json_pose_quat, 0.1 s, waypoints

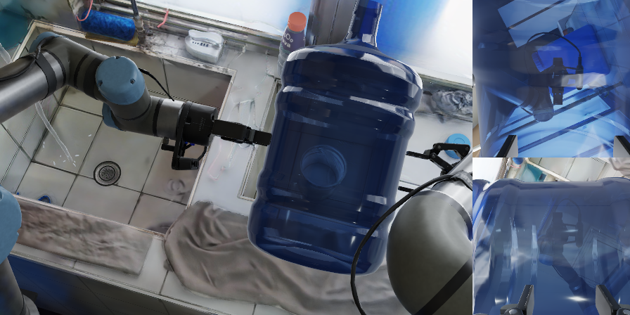R 411 -451 486, 0 100 0, -90 0 -43, 60. L 412 -201 485, 0 -100 0, 43 0 -90, 88. Camera -93 -261 1452, 42 11 -90, 25 -97 0
{"right": {"position": [0.411, -0.451, 0.486], "rotation": [0.598, -0.598, 0.378, 0.376], "gripper": 0.060}, "left": {"position": [0.412, -0.201, 0.485], "rotation": [0.156, 0.154, 0.689, -0.690], "gripper": 0.088}}

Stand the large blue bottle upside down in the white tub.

{"right": {"position": [0.444, -0.451, 0.486], "rotation": [0.491, -0.488, 0.510, 0.510]}, "left": {"position": [0.445, -0.201, 0.485], "rotation": [-0.013, -0.015, 0.709, -0.705], "gripper": 0.087}}
